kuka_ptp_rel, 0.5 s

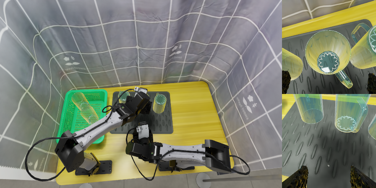R joints 79 62 28 -24 52 54, 177 -38 110, 84 14 -52, 15 -99 -2, 51. L joints -49 88 70 -31 -20 -23, 314 -46 182, 65 -24 -72, -34 -94 0, 90. Camera -92 -31 992, 49 -2 -87, -4 -100 0

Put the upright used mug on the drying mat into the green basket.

R: GRIP(50.4)
L: PTP_REL {A1 0.08, A2 -0.18, A3 -0.35, A4 0.50, A5 0.06, A6 0.03}
L: GRIP(90.2)
